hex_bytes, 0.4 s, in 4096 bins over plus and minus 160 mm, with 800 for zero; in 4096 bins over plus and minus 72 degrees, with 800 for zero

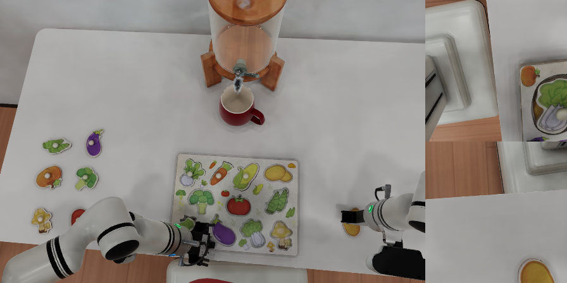R 283 821 46, 0 100 0, -99 0 13, 13. L -49 820 -7, 39 92 -7, 18 -1 98, 0. Camera 836, -5 96 28, 100 5 0

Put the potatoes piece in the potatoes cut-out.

79A8DD6548068038D1FFF800800800800800800FFF
